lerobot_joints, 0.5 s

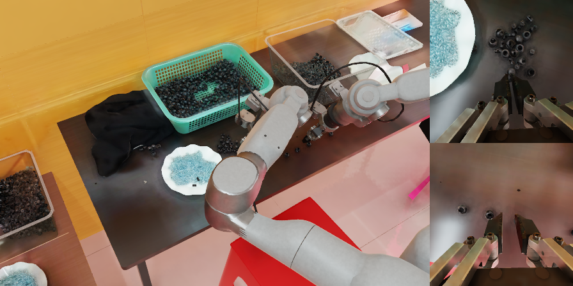R joints 44 52 -88 101 144 -25 47, 572 -99 40, 41 10 -91, 22 -98 -1, 19. L joints -28 -68 68 -79 -153 5 -77, 641 103 37, 38 17 -91, 40 -92 0, 5. Camera -50 591 1031, 57 -33 -75, -50 -87 0
{"right_j1.pos": 43.6, "right_j2.pos": 51.9, "right_j3.pos": -88.2, "right_j4.pos": 100.5, "right_j5.pos": 144.2, "right_j6.pos": -25.1, "right_j7.pos": 47.2, "right_grip.pos": 19, "left_j1.pos": -27.8, "left_j2.pos": -67.5, "left_j3.pos": 68.2, "left_j4.pos": -79.0, "left_j5.pos": -152.8, "left_j6.pos": 5.4, "left_j7.pos": -76.9, "left_grip.pos": 5}

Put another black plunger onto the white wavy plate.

{"right_j1.pos": 42.6, "right_j2.pos": 63.5, "right_j3.pos": -85.5, "right_j4.pos": 90.8, "right_j5.pos": 149.3, "right_j6.pos": -25.0, "right_j7.pos": 49.7, "right_grip.pos": 27, "left_j1.pos": -29.9, "left_j2.pos": -57.2, "left_j3.pos": 68.7, "left_j4.pos": -87.0, "left_j5.pos": -150.5, "left_j6.pos": 11.6, "left_j7.pos": -73.3, "left_grip.pos": 0}
